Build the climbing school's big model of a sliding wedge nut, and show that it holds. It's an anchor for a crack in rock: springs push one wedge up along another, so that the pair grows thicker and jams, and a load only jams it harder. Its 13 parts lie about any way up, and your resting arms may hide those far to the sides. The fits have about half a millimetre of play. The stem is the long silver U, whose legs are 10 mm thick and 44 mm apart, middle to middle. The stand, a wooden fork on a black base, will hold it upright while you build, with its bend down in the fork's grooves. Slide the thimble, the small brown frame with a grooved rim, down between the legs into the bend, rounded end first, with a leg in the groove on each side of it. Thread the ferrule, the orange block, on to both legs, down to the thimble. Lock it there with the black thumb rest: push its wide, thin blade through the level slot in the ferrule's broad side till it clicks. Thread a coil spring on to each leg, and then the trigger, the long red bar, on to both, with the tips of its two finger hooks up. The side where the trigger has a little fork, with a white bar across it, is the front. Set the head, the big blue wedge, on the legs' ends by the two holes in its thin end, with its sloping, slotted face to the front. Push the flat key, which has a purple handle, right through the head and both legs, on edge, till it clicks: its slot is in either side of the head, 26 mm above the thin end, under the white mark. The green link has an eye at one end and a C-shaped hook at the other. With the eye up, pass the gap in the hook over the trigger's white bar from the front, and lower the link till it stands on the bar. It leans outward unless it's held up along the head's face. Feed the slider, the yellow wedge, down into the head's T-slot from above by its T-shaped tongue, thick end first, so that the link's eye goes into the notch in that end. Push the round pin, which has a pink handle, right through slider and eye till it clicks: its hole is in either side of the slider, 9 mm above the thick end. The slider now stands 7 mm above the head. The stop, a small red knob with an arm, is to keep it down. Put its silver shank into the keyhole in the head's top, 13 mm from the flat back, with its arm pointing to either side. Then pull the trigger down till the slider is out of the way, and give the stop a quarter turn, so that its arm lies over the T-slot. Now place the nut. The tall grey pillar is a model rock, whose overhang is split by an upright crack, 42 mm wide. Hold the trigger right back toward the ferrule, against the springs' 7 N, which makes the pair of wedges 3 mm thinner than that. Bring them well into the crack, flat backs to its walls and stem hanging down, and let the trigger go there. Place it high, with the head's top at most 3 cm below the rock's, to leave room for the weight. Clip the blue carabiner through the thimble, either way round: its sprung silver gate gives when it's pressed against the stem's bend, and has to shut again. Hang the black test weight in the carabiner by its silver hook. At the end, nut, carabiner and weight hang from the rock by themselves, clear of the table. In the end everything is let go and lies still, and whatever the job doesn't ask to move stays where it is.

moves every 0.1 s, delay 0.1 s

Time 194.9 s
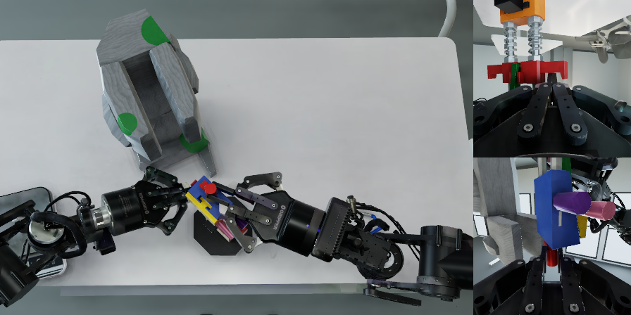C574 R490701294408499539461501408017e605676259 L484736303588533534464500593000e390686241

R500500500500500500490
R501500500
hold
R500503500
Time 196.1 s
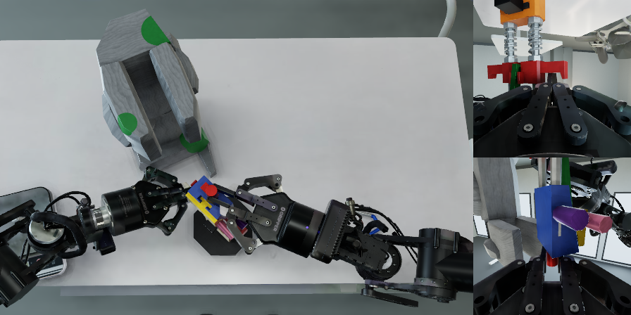C574 R490704294408499539461501408017e605680258 L484736303588533534464500593000e390686241

R500500500500500500516
R500500500500500500516
R500500500500500500514
hold
hold
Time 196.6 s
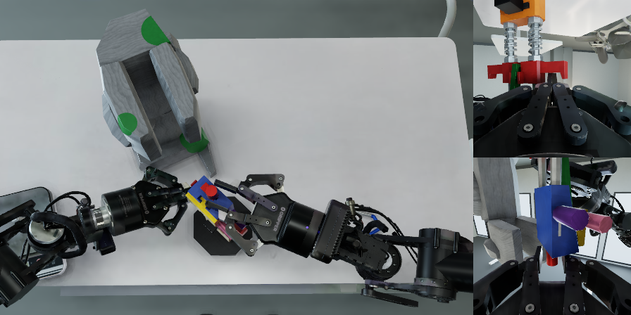C574 R490704294408499539461501408032e605680258 L484736303588533534464500593000e390686241

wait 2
R499498501500504500500
R499495502499508500500
R497492500499508501500
R497492499499508501500
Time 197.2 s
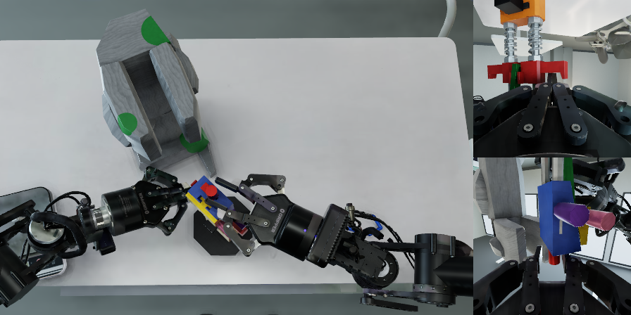C574 R490702295412500547453500412032e604681258 L484736303588533534464500593000e390686241

R498496499499505501467
R498498498500501501467e499507498
R500500500500500500480
R500501500500500500483
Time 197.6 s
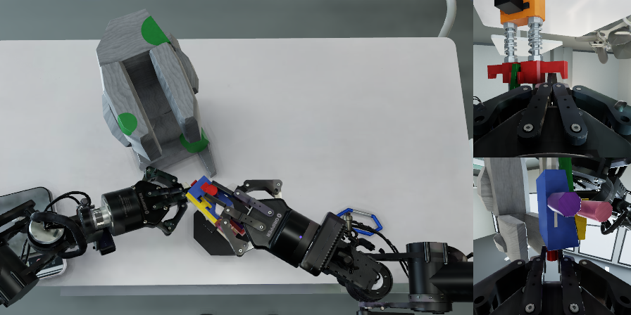C574 R489701295414499551449499414018e604683259 L484736303588533534464500593000e390686241

R500500500500500500483
R500500500500500500483
R499500500500493500490
R499500500500485500490
R500500500500482499490
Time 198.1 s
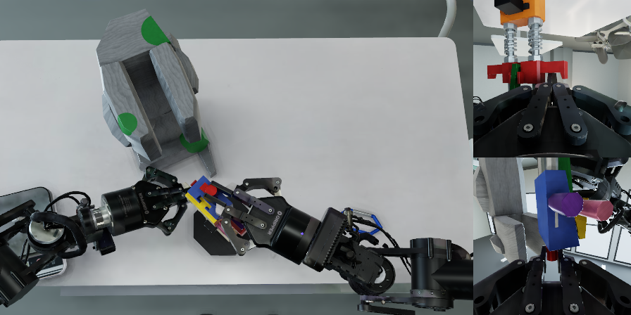C574 R489701295409499541459498409018e604681259 L484736303588533534464500593000e390686241

R501501500501482499490
R500501499501482500490
R500501499500482500490
R499501499500482499490
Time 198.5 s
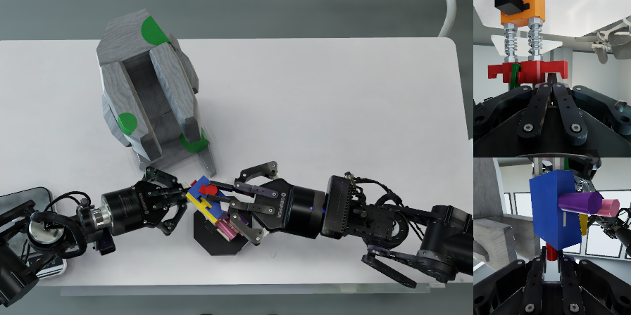C574 R489701294401499516484498401018e604677260 L484736303588533534464500593000e390686241

R499501499501482499490
R499501500501489500516e490506506
R499501500500496500516e497506501
R500501499499500500514
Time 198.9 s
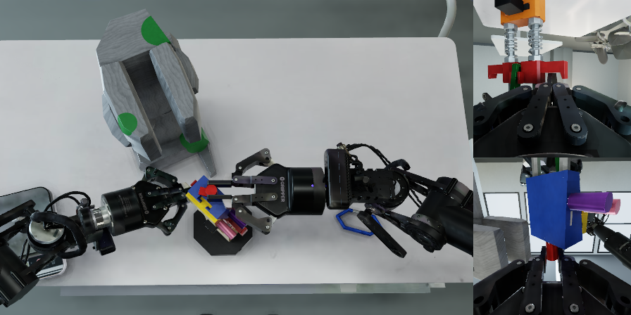C574 R489701294400499500500499400030e600677263 L484736303588533534464500593000e390686241

hold
hold
hold
hold
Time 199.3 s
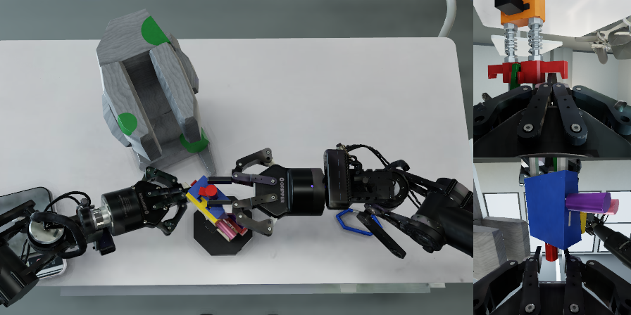C574 R489701294400499500500498400033e602678262 L484736303588533534464500593000e390686241

R500500501500510500500
R500500502501520500500
R501499496500523500500
R501499496499523500500
R500500496499523501500
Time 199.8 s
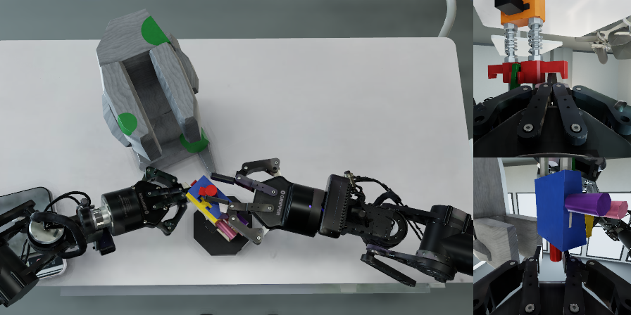C574 R489701296406499533467500406033e604679259 L484736303588533534464500593000e390686241

R500500496499523501500
R498500494498512501467
R497500494498502501467
R500501499500500500480
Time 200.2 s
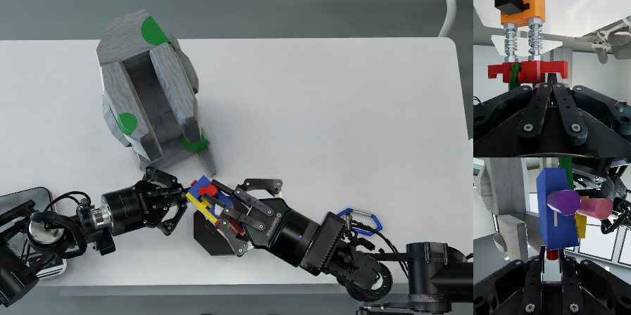C574 R489701295414499551449499414018e604683258 L484736303588533534464500593000e390686241

R500501499500500500483
R500501500500500500483
R500501500499500500483
R500501499499492500490
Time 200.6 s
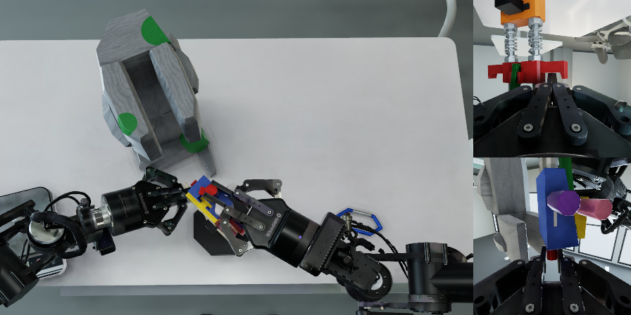C574 R489701295414499551449499414018e604682258 L484736303588533534464500593000e390686241

R500501499500485500490
R500501499501482499490
R500501499500482499490
R500502499500482499490
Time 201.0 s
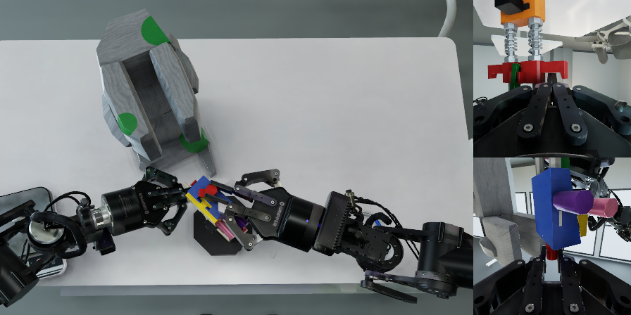C574 R489701295404499529471498404018e605679259 L484736303588533534464500593000e390686241

R500502499501482499490e494501505
R499502499501481499490e490504508
R499502499500482500490
R499502500500489499516
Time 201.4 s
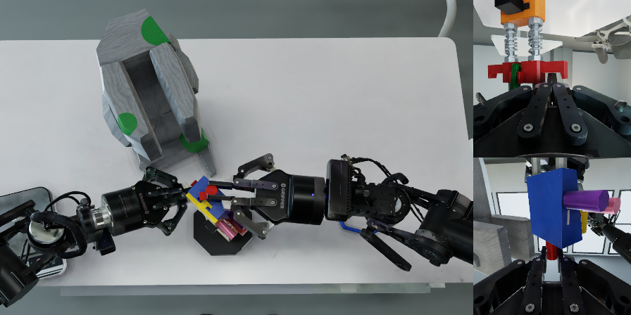C574 R489701294400498503497498400018e603678261 L484736303588533534464500593000e390686241

R499502500500497499516
R500501500500500499514
hold
hold
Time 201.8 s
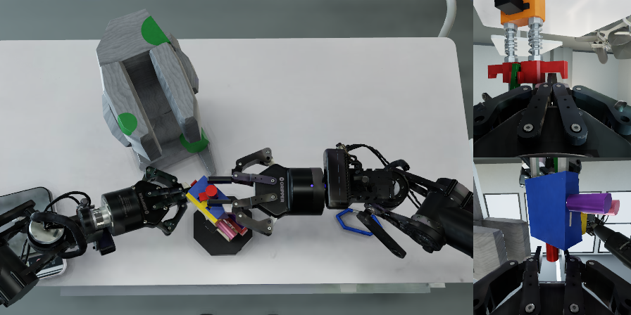C574 R489701294400500501499498400033e601678262 L484736303588533534464500593000e390686241

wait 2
R500500500500510500500
R500500501501520500500
R501499497500523501500
R501499497499523501500
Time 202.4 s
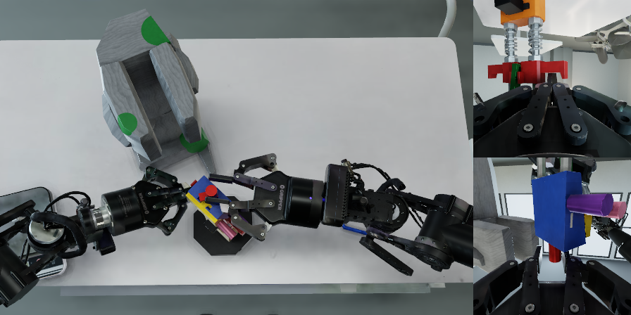C574 R489701296403500524476500403033e604679259 L484736303588533534464500593000e390686241

R501499496499523501500
R500500496499523501500
R498500495499512501467
R497501495499502501467
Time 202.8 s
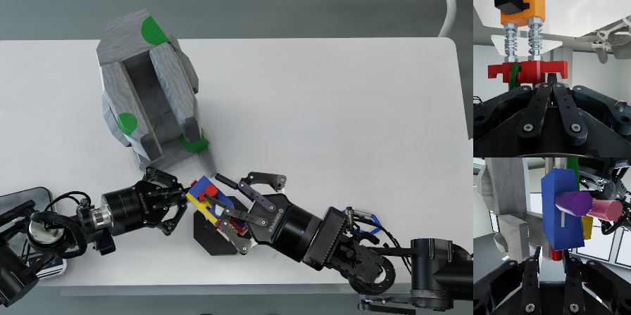C574 R489701295414499550450500414021e604683258 L484736303588533534464500593000e390686241

R500501500500500500479
R500501500499500500483
R500501500499500500483
R500501500500500500483
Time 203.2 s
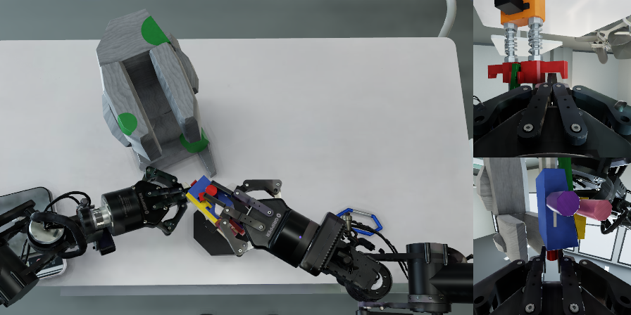C574 R489701295414499551449499414018e604683258 L484736303588533534464500593000e390686241

R500501500500493500490
R500501499499485500490
R500501500500482499490
R500501500501482499490
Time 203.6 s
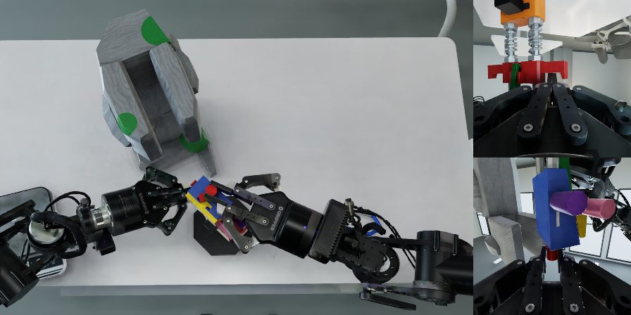C574 R489701295406499535465498406018e605680258 L484736303588533534464500593000e390686241

R500501499501482499490
R500501499500482499490
R499501500500482499490
R499502500500482500490e485505511
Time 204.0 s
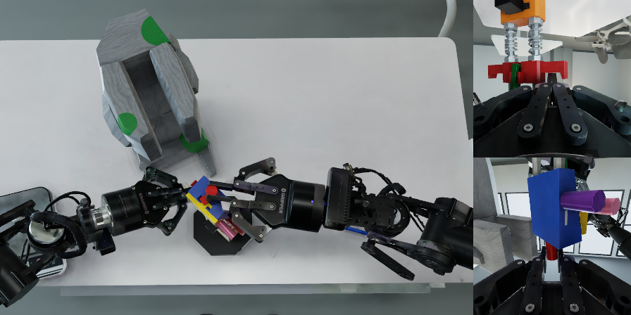C574 R489701294400499510490498400018e603677260 L484736303588533534464500593000e390686241

R499502500500489500516e490506506
R499502500500497500516
R500501500500500499513
hold
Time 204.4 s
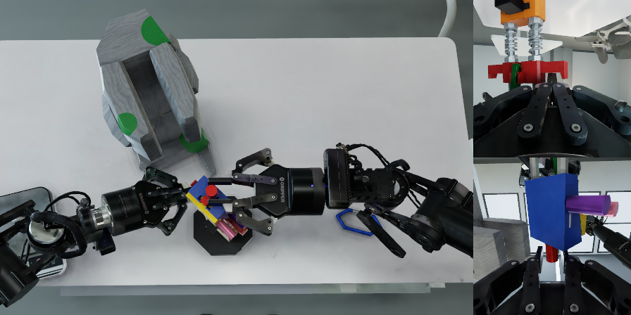C574 R489702294400500500500498400032e601678262 L484736303588533534464500593000e390686241

R500498501
hold
hold
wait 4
R513500500 L490493496
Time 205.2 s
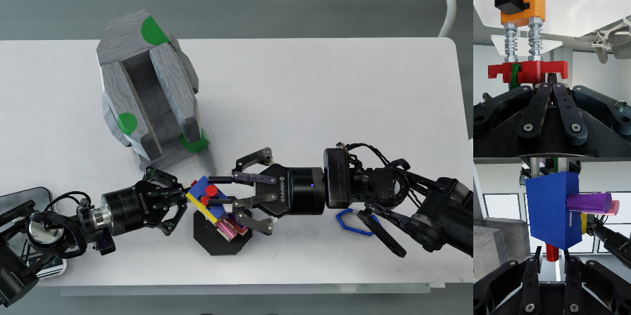C574 R489701294400500500500498400032e602678262 L484736303588533534464500593000e389684240

R526500500 L481485492
R537509498501501496500 L476481486501500500540
R541517495502501492500 L478479480502500498540
R542534490502502484500 L498488476507492493540
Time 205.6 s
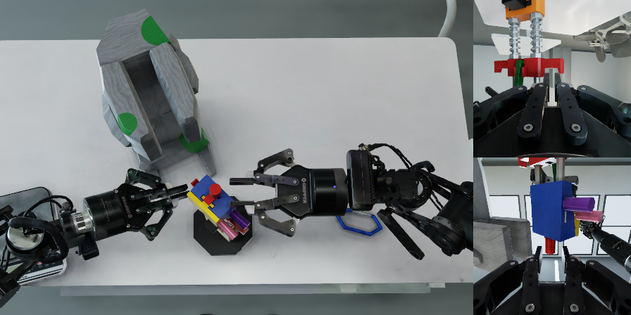C574 R502704293400505500500500400032e608674257 L476729299588532535463499593028e386681235

R542547488503504477500 L516499474512484488540
R542551490502505475500 L525503474509482485539
R543550493501506476500 L524502483506481483527
R543550496500506478500 L524499488503483483511
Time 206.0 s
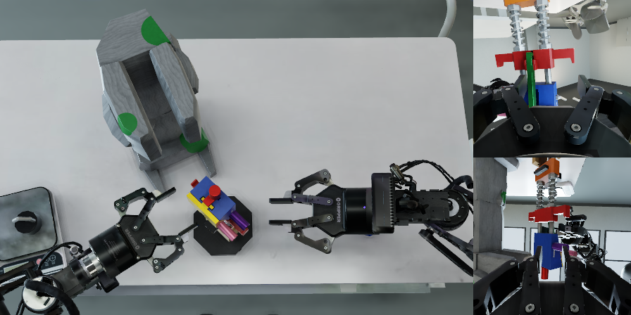C574 R519725289408538507494504400032e615667249 L481729293578510562439492578078e387689227

R543550497498506479500e504485493 L525498488500485483500
R544551499496507479500e501487499 L525496499500491489500
R544550500496506479500 L525497509499497494500
R545549502495506480500 L520496515
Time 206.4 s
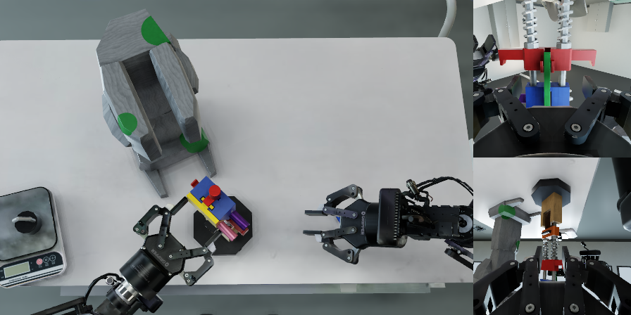C574 R536746288424564512486503401032e616663247 L489730293569501573427501569080e394703223

R547549502494506480500 L517494515
R548547501494505479500 L511495508
R548545500494505479500 L506495502
R546539502495504480500 L503497499
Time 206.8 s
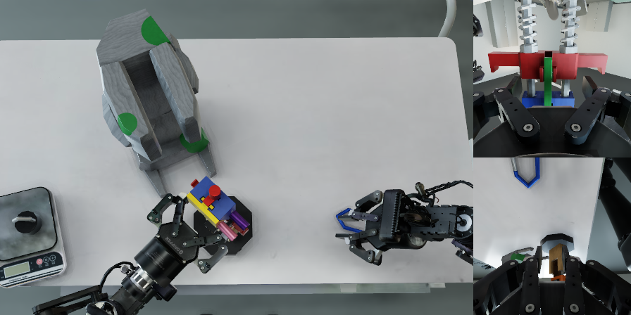C574 R556765289447584511479500402032e615664249 L493730297569500573427502569080e397707226

R543536502495503481500e487502517 L503496499e502503495
R538531502495503483500e486502518 L503496499e502503495
R535526503496502484500 L501498498
R519526503498501490500 L501499499
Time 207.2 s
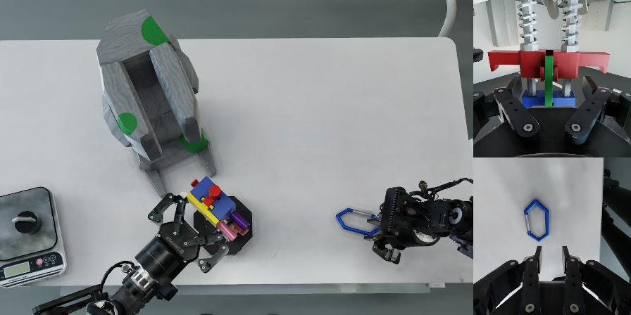C574 R572777289470595507474499403032e611666255 L493729297569499573427502569080e397707225

R504528501499500495500
R498518498
R499507497
hold
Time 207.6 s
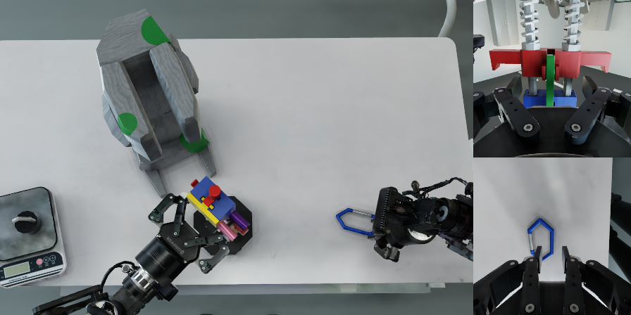C574 R573784290475597506474500403032e608670258 L494729296569499572428502569080e397707225

hold
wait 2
L501500499500500501500
L502499497501501503500
L502498498501501502479
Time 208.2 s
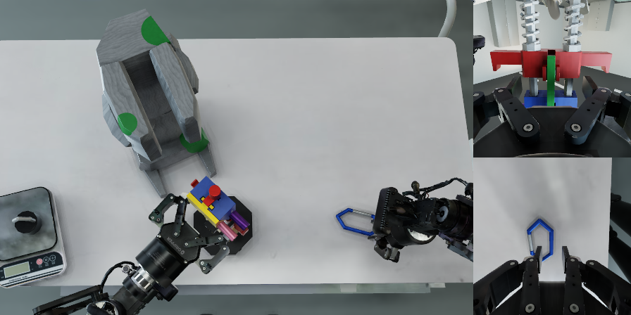C574 R574784290475597506474499403032e608670258 L494729296570499572428500570080e397707225

L500500500500500501479
L500500500500500501486
hold
hold
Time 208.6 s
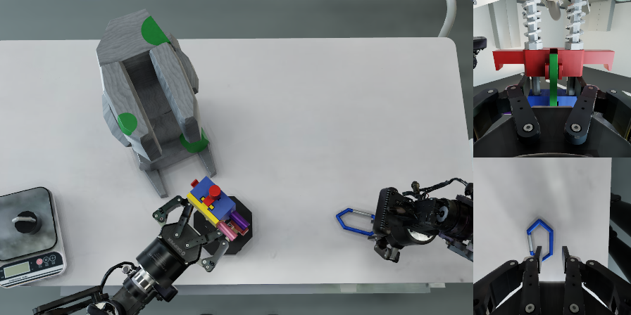C574 R574784290475597506474499403032e608670258 L494729296570500572428500570060e397707225

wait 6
L500504500
L500508501
L500511500
L500513500
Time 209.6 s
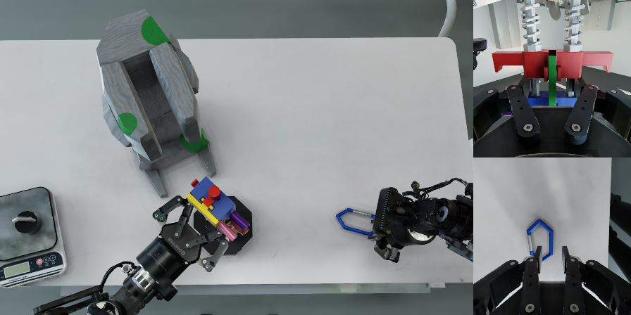C574 R574784290475597506474499403032e608670258 L494730296570499572428499570060e398708225

L499515499
L499515499
L500513499
L500512499
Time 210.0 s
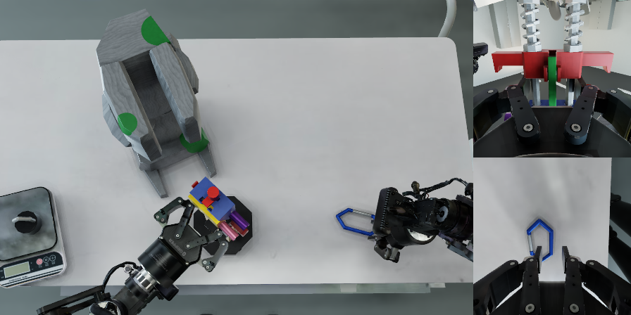C574 R574784290475597506474499403032e608670258 L494734296570499572428499570060e399709225

L499512499
L499511499
L499510499
L500509499
